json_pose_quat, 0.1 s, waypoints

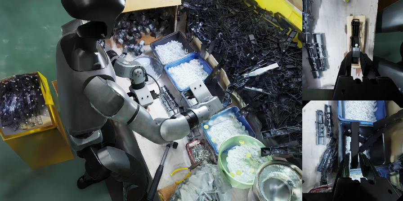R 350 -102 81, 23 53 -82, 96 -2 26, 20. L 148 -6 40, -4 -37 -93, -100 5 2, 18. Camera -65 -563 995, 23 51 -83, 91 -41 0
{"right": {"position": [0.350, -0.102, 0.081], "rotation": [0.102, -0.656, -0.691, -0.286], "gripper": 0.020}, "left": {"position": [0.148, -0.006, 0.040], "rotation": [0.146, 0.678, -0.710, 0.122], "gripper": 0.018}}

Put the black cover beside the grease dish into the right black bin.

{"right": {"position": [0.354, -0.102, 0.070], "rotation": [0.103, -0.657, -0.689, -0.289], "gripper": 0.000}, "left": {"position": [0.149, -0.015, 0.038], "rotation": [0.142, 0.674, -0.714, 0.129], "gripper": 0.000}}
